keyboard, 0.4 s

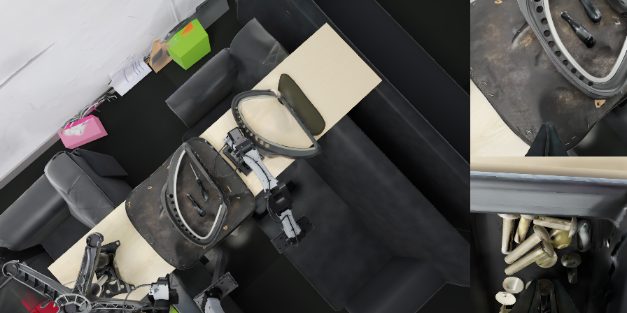R 30 1446 140, -5 100 3, 67 1 74, 10. L -261 1181 -373, -1 72 69, 100 -1 3, 0. Camera 1466, 0 100 8, 100 0 0

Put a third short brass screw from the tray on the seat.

R> a5 r61 i7 q1 j4 x10
